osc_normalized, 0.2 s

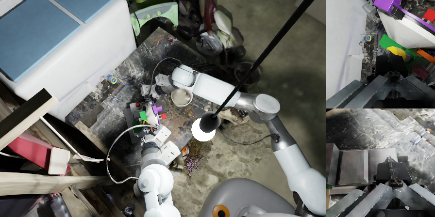R 794 -228 117, 54 54 -64, 71 -71 1, 0. L 655 -126 315, 55 -54 -64, -74 3 -67, 0. Camera 483 17 1099, 17 -28 -94, -85 -53 0

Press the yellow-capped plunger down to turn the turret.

[0.000, 0.000, 0.000, 0.000, 0.000, 0.000, 1.00, -0.001, -0.004, -0.071, 0.000, 0.000, 0.000, 1.00]
